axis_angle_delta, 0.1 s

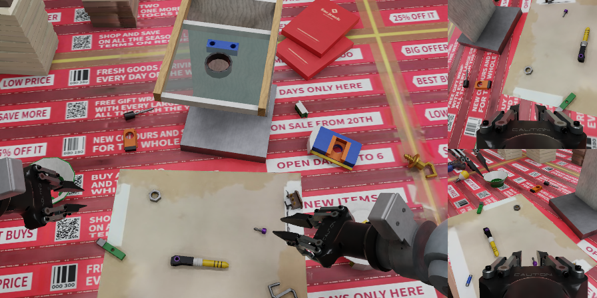R 409 -102 100, 47 60 -65, 78 -63 -2, 26. L 493 222 106, 32 -43 -84, -95 -13 -30, 26. Camera 126 24 840, 51 -6 -86, -11 -99 0

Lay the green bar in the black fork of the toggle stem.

right position: 0.2 1.0 -0.9; rotation: -0.70 0.23 0.68 4.3; gripper: 2.5
left position: -0.1 0.1 -0.7; rotation: 0.30 0.31 -0.90 4.9; gripper: 2.5
